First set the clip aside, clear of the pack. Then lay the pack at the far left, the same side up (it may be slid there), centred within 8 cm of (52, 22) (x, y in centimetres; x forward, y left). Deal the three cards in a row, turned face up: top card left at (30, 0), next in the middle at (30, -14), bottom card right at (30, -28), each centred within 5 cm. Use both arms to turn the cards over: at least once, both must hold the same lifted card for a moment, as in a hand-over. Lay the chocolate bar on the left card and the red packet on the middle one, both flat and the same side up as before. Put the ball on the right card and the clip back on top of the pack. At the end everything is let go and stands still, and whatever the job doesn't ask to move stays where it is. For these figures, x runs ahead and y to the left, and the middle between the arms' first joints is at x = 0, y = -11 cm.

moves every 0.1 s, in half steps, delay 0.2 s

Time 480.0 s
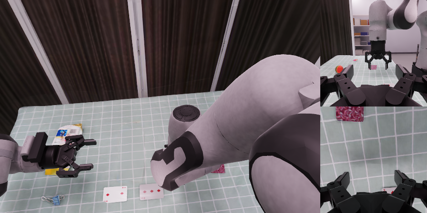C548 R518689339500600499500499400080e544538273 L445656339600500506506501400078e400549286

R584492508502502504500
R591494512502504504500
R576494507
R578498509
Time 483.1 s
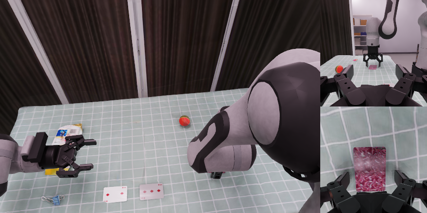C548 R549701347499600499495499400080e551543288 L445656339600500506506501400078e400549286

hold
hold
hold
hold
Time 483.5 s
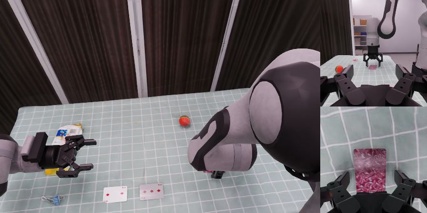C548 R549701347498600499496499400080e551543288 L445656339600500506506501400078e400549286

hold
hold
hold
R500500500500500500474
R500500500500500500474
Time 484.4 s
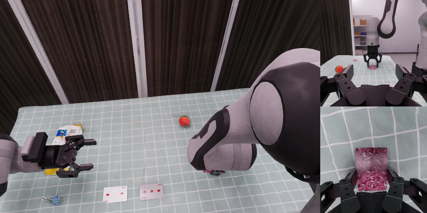C548 R549700348498600500496500400054e551543287 L445656339600500506506501400078e400549286

R500504494
R500504494
R500504494
R500504494
R500504494
R500504494
R500504494
R500504494
R500504494
R500504494
R500504494
R500504494
R500504494
R500504494
R500504494
R500504494
R500504494
R500504494
R500480494
R500454494
R488426493498500506500
R476400492497500510500
R474394500501500512500
R464392504504498524500
R456398501506498534500
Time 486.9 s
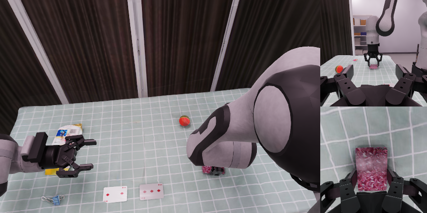C548 R547695347494600497496497400054e551541283 L445656339600500506506501400078e400549286

R446410496505496544500
R438416496503496548500
R430418497503496550500
R426418503502496552500
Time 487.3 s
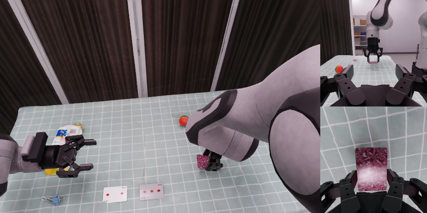C548 R539686345475597497497496400054e550538274 L445656339600500506506501400078e400549286

R425418505504498554500
R427418505504498554500
R427418505504498554500
R428416503504496554500
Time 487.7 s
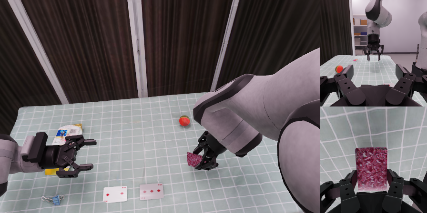C548 R528680344450587496499495400054e551537271 L445656339600500506506501400078e400549286

R428416503504496554500
R428418503504496554500
R430420503504496554500
R430424503502496556500
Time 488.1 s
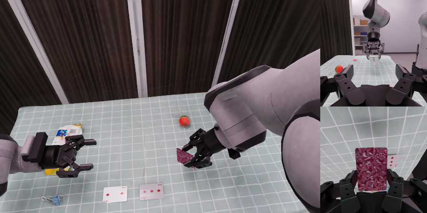C548 R517672344429571496501496400054e552537271 L445656339600500506506501400078e400549286

R432430503502496556500 L526500504
R432434503500496556500 L550500505
R440442504501496550500 L578500507
R446448504499494544500 L600500507
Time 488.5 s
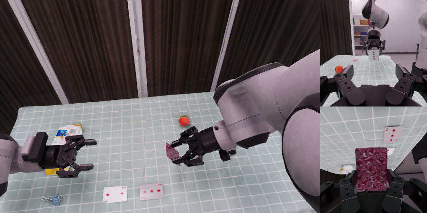C548 R506663343413549496503498400054e552537273 L447656339600500506506500400078e401549286

R452450505499494540500 L608498505
R468458506500496530500 L580498501
R466454506500496532500 L576496501
R460450503500496536500 L576496505
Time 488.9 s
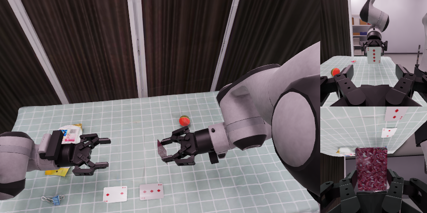C548 R499659343405531495505498400054e553539280 L461657340600500505505499400078e406548287

R458448501502494536500 L574496507
R454448499501494538500 L584498506
R452450499499494538500 L582498504
R460454499500494532500 L564498502
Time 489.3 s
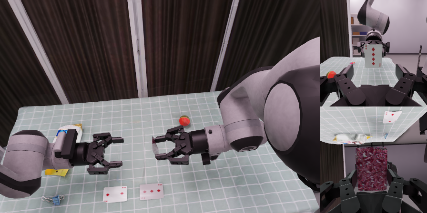C548 R493655343401516495505499400054e553542285 L471656341600500505505499400078e410548288

R472462498500494524500 L554498502
R482466501501494518500 L546498505
R488466501499494514500 L542498505
R490466499499494512500 L538498505
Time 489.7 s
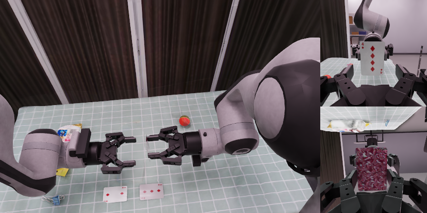C548 R488653342400504495505500400054e553544289 L480657341600500505505498400078e413547289

R492468499499494512500 L534498502
R494468498501494510500 L526496504
R494470498501494508500 L522496503
R496472498500496506500 L522496503
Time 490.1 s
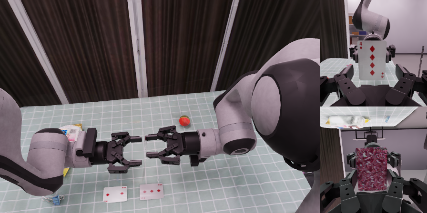C548 R487652343400501494506500400054e553545291 L484657341600500505505499400078e414547289

R496472498500496506500 L526498504
R496472498500496506500 L528498504
R496472498500494506500 L524498502
R496474496500494506500 L518498501
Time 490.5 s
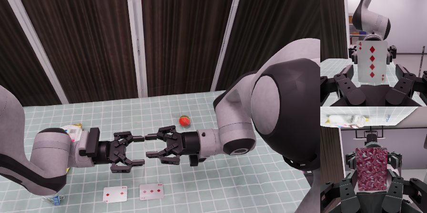C548 R487652343400501494506500400054e553545291 L486657342600500505505499400078e415547289

R496474496500494506500 L512498501
R494472496500494506500 L512498501
R494472496500494506500 L512496501
R494472496500494506500 L510496501
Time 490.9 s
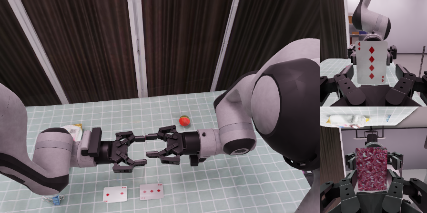C548 R487652343400501495505500400054e553545291 L487657342600501506506499400078e416547289

R494472494500494506500 L510496501
R492472493500494506500 L508496501
R492474493500494506500 L508496501
R492474493500494506500 L508496501
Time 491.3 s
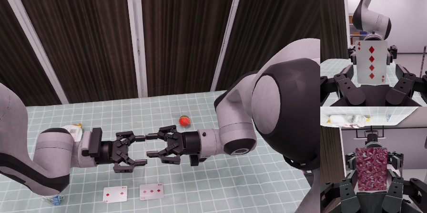C548 R488652343400501495505500400054e553545291 L488657342600501506506499400078e416547289

R492474493500494506500 L508496501
R492474493500494506500 L508496501
R492476493500494504500 L508498499
R492476493500492504500 L506498498
R492478493500494504500 L504500496
R492480493500494502500 L502502496
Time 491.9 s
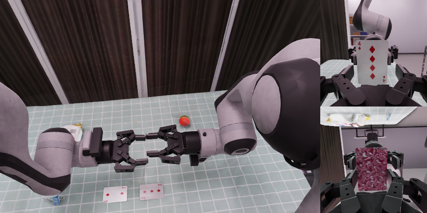C548 R488651343400500495505500400054e553545291 L489656343600500507507501400078e416547289

R494482496500494502500 L500502496
R496482496500494502500 L498502496
R496482496500494502500 L498502496
R496482496500494502500 L498502496
R496482496500494502500 L498502496
R496482496500494502500 L498502496
R496486496 L498502496
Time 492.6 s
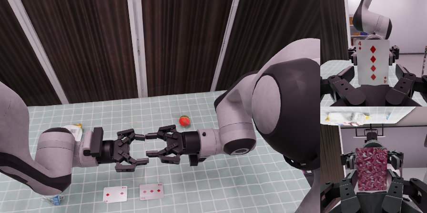C548 R487650343400499494506500400054e553545291 L489656343600500507507501400078e416547289

R498490496 L498502496
R502498494 L494500500
R506502494 L492500503
R509504493 L492500505
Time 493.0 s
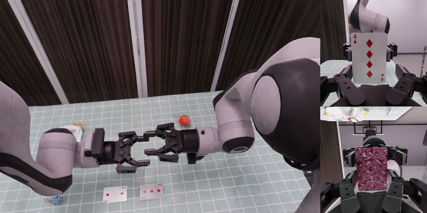C548 R486648343400497493507502400054e553545291 L490656341600500506506500400078e416547289

R509504493 L494500504
R509504493
R509504493
R509504493
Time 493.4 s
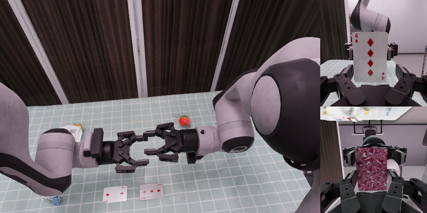C548 R486648343400497493507501400054e553545291 L489656342600500507507500400078e416547289

R509504493
R508504495
R506502496
R506502498
hold
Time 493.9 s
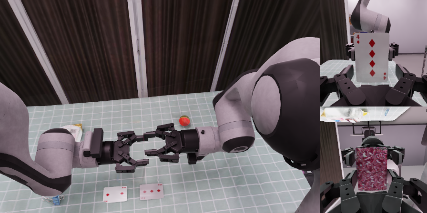C548 R486648343400497492508500400054e553545291 L489656342600500507507501400078e416547289

hold
hold
hold
hold
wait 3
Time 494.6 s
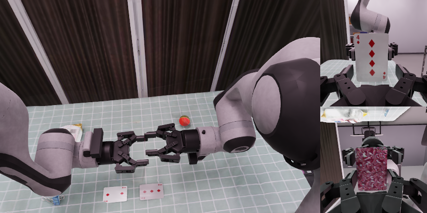C548 R487648343400498492508500400054e553545291 L489656342600500506506501400078e416547289

hold
R498502496
R498502496
R498502496
R498500496
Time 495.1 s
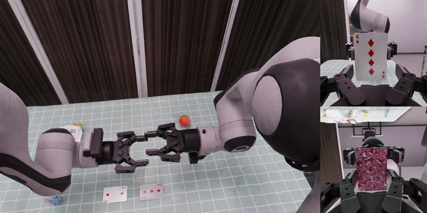C548 R487648343400498492508500400054e553545291 L489656342600500506506501400078e416547289

hold
hold
hold
hold
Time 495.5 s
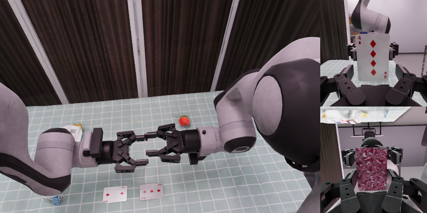C548 R487648342400498492508500400054e553544290 L489656342600500506506501400078e416547289

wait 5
L502500500500500500467
L502500500500500500467
L502500500500500500468
L502502500500500500482
R498500504 L504500498498500500493
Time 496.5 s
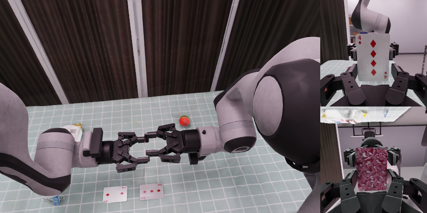C548 R487648342400499491509500400054e553544290 L488656342600500507507501400052e416547289

R498500504 L504502498498500500493
R498500504 L504502498498500500493
R498500504 L504502498
R498500504 L504500498
R498500504 L504500498
R498500504 L504500498
R498500504 L504500498
R498500504 L504500498
R498500504 L504500498
R498500504 L504500498
R498500504 L504500498
R498500504 L504500498
R498500504 L504500498
R498500504 L504500498
R498500504 L504500498
L504500498
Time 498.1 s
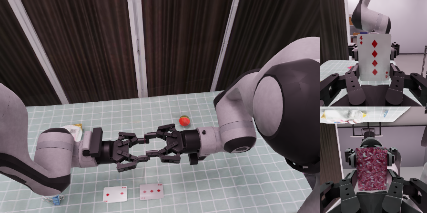C548 R487648342400499492508500400054e553544290 L488656342600500506506500400052e415547289

hold
L504500498
hold
R498500504500500500526
R498500504500500500526
R500500504500500500526
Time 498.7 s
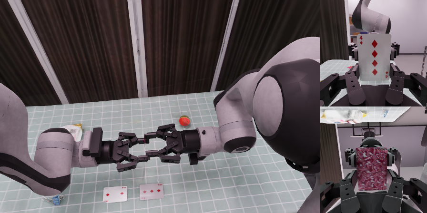C548 R487648342400499492508500400054e553544290 L488656342600500506506500400052e416547289

R502502498500500500513 L498502502
R506504496 L489502507
R508504497 L487502509
R508504495 L487502509
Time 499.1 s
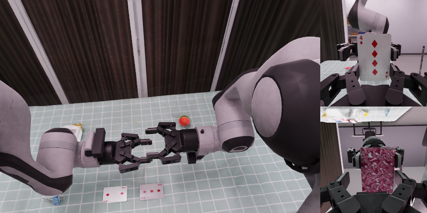C548 R486648343400498493507500400080e553544290 L490656341600500504504500400052e416547289

R509504493 L487502509
R509504493 L487502509
R509504493 L487502507
R509504493 L488502505
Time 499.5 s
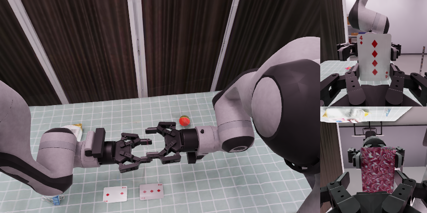C548 R486648343400498493507500400080e553544290 L490656341600500505505500400052e416547289

R509504493 L492502503
R536506496 L474504498
R562506500 L454508493502500502490
R588514510505492488500 L463514487501500516490
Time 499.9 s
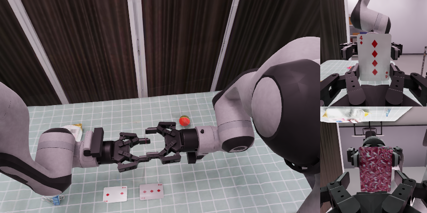C548 R486648343400498493507500400080e553544290 L489656342600500506506500400052e415547289

R603520519511486481500 L479518481500502530490
R589516522513484481500 L496516476500506532490
R584520530516482473500 L516510469499508540490
R582526532516478469500 L530508466499508546490
